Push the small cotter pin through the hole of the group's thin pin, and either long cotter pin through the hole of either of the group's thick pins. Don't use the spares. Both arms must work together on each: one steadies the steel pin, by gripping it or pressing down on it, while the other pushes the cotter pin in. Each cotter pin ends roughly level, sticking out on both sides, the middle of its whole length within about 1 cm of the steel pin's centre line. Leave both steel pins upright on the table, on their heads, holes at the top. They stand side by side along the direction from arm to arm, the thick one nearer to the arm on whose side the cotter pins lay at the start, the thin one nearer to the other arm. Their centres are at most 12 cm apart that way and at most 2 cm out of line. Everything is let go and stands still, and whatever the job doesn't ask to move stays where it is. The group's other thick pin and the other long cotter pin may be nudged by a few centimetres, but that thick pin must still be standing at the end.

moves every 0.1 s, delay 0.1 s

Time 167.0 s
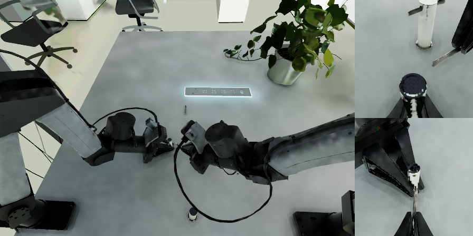C551 R506627322433556548558500581005 L497637328589543516518498402014

R505497506502503499496 L500499507502497500490
R502498502 L499499507502497500490
R501498501 L499499507502497500490
L499500506
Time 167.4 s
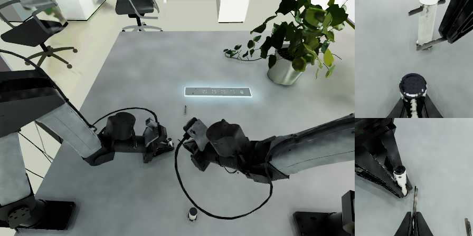C551 R507626324435556551561498579005 L497637329589543516519498402014

L499500506
L499500506
L499500506
L499500506
L499500506
L499500506
L499500506
L499500506
L499500506
L499500506
R496501498501500500496 L499500506
R493501497501501500496 L499500506
R491502496 L499500506
R489502496500502500496 L499500506
R490502497 L499500506
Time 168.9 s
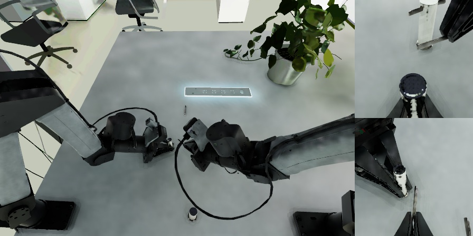C551 R507626323435556551561497580005 L497637329589543516519498402014

R489502499 L499500506
R488502500 L499500506
R488503500 L499500506
R491503500 L499500506
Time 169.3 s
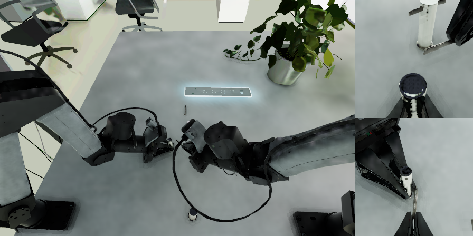C551 R505626323435555552561498579005 L497637329589543516519498402014

R492504501 L499500506
R493504501 L499500506
R492503501 L499500506
R493503501 L499500506
R495502500 L499500506
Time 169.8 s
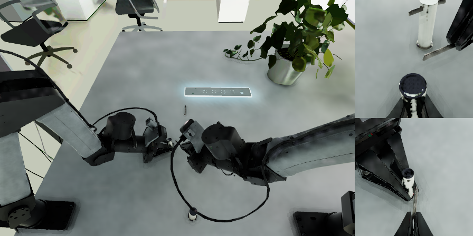C551 R504626323435556552561498579005 L497637329589543516519498402014

R497502500 L499500506
R498501501 L499500506
L499500506
L499500506
